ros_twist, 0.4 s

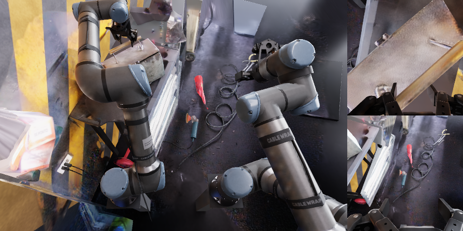R 377 -305 1285, 47 1 -88, 2 -100 0, 88. L 755 275 1143, -2 3 -100, 7 100 3, 58. Camera -149 22 1900, 50 -2 -87, 0 -100 1

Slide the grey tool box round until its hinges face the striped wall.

right_twist: {linear: {x: 0.000, y: 0.000, z: 0.000}, angular: {x: 0.00, y: 0.00, z: 0.00}}
right_gripper: {position: 0.088}
left_twist: {linear: {x: 0.005, y: -0.005, z: 0.008}, angular: {x: 0.01, y: 0.00, z: -0.06}}
left_gripper: {position: 0.013}
